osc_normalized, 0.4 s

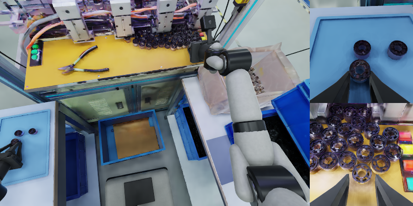R 655 -301 225, 78 6 -62, 8 -100 0, 34. L 415 446 17, 85 2 -53, 2 -100 -1, 25. Camera 268 -40 652, 37 -14 -92, -16 -98 9

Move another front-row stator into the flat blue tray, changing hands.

[-0.001, -0.003, 0.002, -0.004, 0.001, -0.003, 0.24, 0.000, 0.001, -0.004, 0.000, 0.000, 0.000, 0.56]
